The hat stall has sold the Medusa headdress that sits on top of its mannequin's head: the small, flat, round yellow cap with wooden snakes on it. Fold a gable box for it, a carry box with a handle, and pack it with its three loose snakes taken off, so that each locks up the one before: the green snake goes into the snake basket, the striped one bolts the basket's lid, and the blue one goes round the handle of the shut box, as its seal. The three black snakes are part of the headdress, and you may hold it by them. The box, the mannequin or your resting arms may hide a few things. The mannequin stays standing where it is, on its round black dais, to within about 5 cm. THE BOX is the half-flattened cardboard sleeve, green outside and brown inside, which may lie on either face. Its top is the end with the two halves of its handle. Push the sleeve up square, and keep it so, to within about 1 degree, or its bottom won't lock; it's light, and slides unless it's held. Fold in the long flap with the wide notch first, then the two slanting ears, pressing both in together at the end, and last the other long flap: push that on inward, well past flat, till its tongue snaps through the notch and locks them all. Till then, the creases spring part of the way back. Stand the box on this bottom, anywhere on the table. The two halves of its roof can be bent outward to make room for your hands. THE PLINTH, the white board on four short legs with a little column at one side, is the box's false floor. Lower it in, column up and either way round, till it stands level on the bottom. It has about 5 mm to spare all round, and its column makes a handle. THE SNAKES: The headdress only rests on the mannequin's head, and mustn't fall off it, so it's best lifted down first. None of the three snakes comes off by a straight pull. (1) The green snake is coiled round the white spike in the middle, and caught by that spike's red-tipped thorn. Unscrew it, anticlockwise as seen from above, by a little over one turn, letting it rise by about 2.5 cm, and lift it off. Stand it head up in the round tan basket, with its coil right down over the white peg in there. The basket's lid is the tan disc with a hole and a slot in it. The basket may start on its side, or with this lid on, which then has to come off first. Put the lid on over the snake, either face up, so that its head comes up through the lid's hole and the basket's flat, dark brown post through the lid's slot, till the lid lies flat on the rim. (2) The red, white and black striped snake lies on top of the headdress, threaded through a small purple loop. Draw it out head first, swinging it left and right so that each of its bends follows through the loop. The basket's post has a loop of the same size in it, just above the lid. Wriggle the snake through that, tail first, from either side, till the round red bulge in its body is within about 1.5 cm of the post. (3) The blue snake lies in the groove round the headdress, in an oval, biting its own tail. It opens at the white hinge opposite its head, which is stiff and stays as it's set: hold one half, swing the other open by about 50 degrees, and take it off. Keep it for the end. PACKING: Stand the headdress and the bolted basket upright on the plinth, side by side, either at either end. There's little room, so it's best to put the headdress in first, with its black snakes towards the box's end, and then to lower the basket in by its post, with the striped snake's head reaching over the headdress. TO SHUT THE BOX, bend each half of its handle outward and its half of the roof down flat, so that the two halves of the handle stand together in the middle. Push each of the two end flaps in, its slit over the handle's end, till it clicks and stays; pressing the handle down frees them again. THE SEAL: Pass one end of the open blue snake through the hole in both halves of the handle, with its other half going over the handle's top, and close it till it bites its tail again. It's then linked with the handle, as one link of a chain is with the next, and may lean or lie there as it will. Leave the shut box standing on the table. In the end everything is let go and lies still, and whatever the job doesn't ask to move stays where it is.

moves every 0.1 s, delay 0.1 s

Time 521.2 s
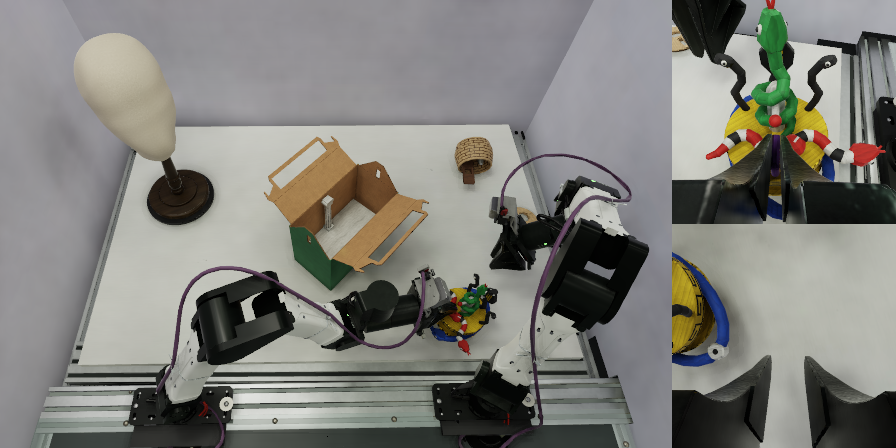C558 R590718362428569509528517595028 L565712332597509521521497402007

R503512460494496503500 L524502507504503493494
R505510465496497502500 L522502507504503494494
R504506472497497502500 L517502506503502495494
R499500477496497502500 L513499505503502495494
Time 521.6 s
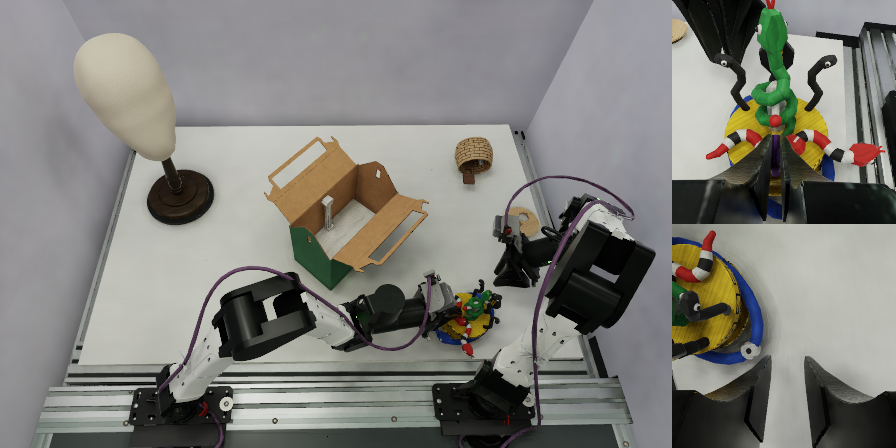C558 R593724354428569507526518595028 L570719333598507518519497402007

R496495481496497502500 L510496504503501495494
R493492483495498503500 L508494504503501495494
R492491483494498504500 L506494504503500497494
R492490483494499504500 L506496503502500497494
